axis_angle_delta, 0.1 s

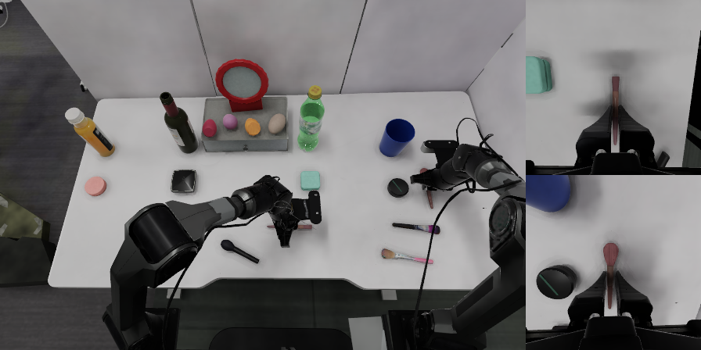R 370 -397 17, 18 -1 -98, 0 -100 1, 13. L 252 -17 17, 0 -18 -98, -100 0 0, 9. Camera 0 9 854, 43 5 -90, 2 -100 -5

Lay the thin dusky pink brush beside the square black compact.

right position: 0.0 0.1 -0.1; rotation: 0.09 -0.06 0.99 0.5; gripper: 0.9
left position: 0.1 0.3 3.6; rotation: 0.90 0.43 0.04 0.1; gripper: 0.0
